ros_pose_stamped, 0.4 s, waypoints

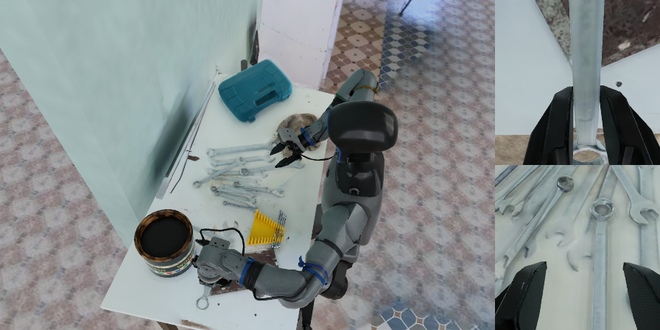R 211 -166 71, 71 39 -58, 49 -87 2, 49. L 296 271 68, 10 -4 -99, -99 4 -10, 16. Camera 121 562 980, 15 -59 -79, -97 -24 0
right_pose: {position: {x: 0.2111, y: -0.1663, z: 0.0711}, orientation: {x: -0.860, y: -0.229, z: -0.443, w: 0.107}}
right_gripper: {position: 0.0492}
left_pose: {position: {x: 0.2958, y: 0.2706, z: 0.0684}, orientation: {x: -0.689, y: 0.722, z: -0.050, w: 0.023}}
left_gripper: {position: 0.0155}

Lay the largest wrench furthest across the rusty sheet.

right_pose: {position: {x: 0.2027, y: -0.1923, z: 0.0668}, orientation: {x: -0.869, y: -0.183, z: -0.449, w: 0.095}}
right_gripper: {position: 0.0495}
left_pose: {position: {x: 0.2957, y: 0.2705, z: 0.0682}, orientation: {x: -0.689, y: 0.722, z: -0.050, w: 0.023}}
left_gripper: {position: 0.0000}
